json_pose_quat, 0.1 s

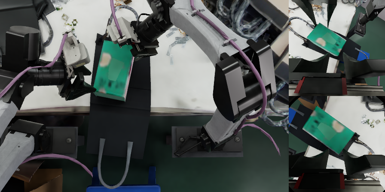R 258 -16 106, -31 63 -71, 91 42 -3, 50. L 159 97 151, 14 -85 -50, -92 -30 25, 49. Camera 5 -1 852, 16 -7 -99, -1 -100 7
{"right": {"position": [0.258, -0.016, 0.106], "rotation": [0.329, -0.502, -0.776, -0.195], "gripper": 0.050}, "left": {"position": [0.159, 0.097, 0.151], "rotation": [0.374, 0.735, -0.460, 0.329], "gripper": 0.049}}

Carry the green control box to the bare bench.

{"right": {"position": [0.270, -0.021, 0.093], "rotation": [0.318, -0.500, -0.787, -0.169]}, "left": {"position": [0.152, 0.104, 0.134], "rotation": [0.321, 0.739, -0.491, 0.329]}}
